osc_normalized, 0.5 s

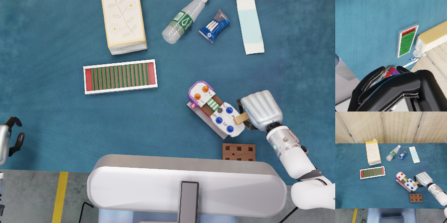R 381 -214 164, -18 45 -88, 93 36 0, 23, tips -22 103 111, -42 122 137, -43 79 92, -54 79 74, -68 84 61. L 320 420 187, 42 -61 -67, 88 9 47, 17, tips 29 97 114, 53 115 133, 49 78 87, 63 78 74, 72 83 55. Camera 209 1 1117, 19 1 -98, 3 -100 0

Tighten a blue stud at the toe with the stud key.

[-0.010, 0.008, -0.039, 0.013, 0.003, 0.219, 0.44, 0.000, 0.000, 0.000, 0.000, 0.000, 0.000, 0.000, 0.000, 0.000, 0.000, 0.000, 0.000, 0.000, 0.000, 0.000, 0.000, 0.000, 0.000, 0.000, 0.000, 0.000, 0.64, 0.000, 0.000, 0.000, 0.000, 0.000, 0.000, 0.000, 0.000, 0.000, 0.000, 0.000, 0.000, 0.000, 0.000, 0.000]
